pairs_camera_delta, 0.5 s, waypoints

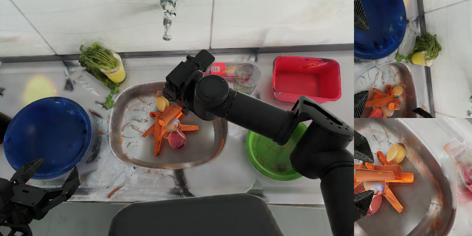R -3 -43 859, -7 25 96, 74 66 -12, 49. L -312 112 678, 21 -58 79, 98 18 -13, 95. Camera 958, -5 -34 -94

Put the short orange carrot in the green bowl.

R: position x=-6 y=+4 z=+25 rotation rx=+0.7 ry=+0.7 rz=-0.4 grip=-1
